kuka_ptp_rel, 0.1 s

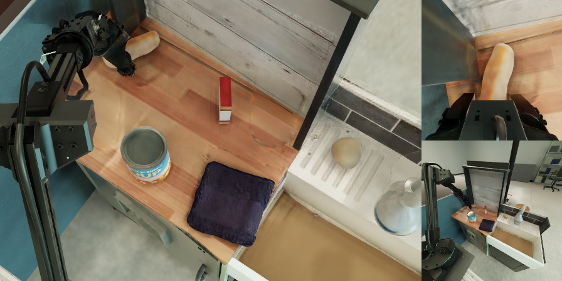R joints 35 38 0 -14 33 58, 372 231 24, 32 5 -95, -22 -97 -13, 45. Camera 88 -124 825, 28 18 -94, 53 -85 0

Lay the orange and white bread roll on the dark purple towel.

PTP_REL {A1 -0.07, A2 -0.01, A3 -0.14, A4 0.27, A5 0.12, A6 -0.26}
GRIP(39.9)
